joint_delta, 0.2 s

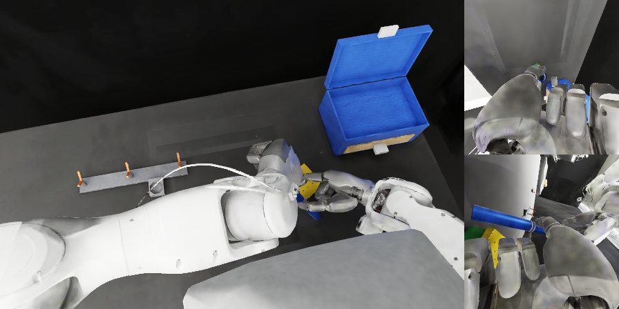R joints 18 -53 53 89 -68 17 9, 369 -140 111, -12 95 -27, -86 4 51, 20, tips -40 -81 196, -37 -107 195, -19 -77 100, 0 -79 94, 19 -84 81. L joints 86 -19 -10 102 -128 37 -26, 420 -73 197, 42 18 -89, 66 -74 16, 24, tips -43 81 195, -40 111 195, -17 76 101, 2 78 95, 22 81 85. Camera 191 52 875, 38 -8 -92, -20 -98 0

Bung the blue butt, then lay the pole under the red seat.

R500500500500500501500480t500500500i500500500r500500500 L486409501545504458500503t500501500i500499500r500500500l500500500
